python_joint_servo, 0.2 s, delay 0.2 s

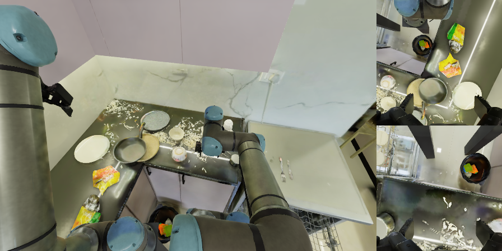R joints 80 -108 130 -113 -91 -4, 353 -141 172, 0 0 -100, 10 100 0, 88. L joints 93 -111 67 -53 -89 0, 250 367 599, 12 4 -99, -7 100 3, 87. Camera -126 -28 935, 68 -1 -74, -3 -100 -2
right.servo_j([1.395, -1.877, 2.260, -1.967, -1.586, -0.066])
right.gripper.move(0.088)
left.servo_j([1.631, -1.944, 1.163, -0.926, -1.545, 0.006])
left.gripper.move(0.087)

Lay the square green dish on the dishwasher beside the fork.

right.servo_j([1.848, -1.866, 2.252, -1.961, -1.586, 0.334])
right.gripper.move(0.087)
left.gripper.move(0.088)
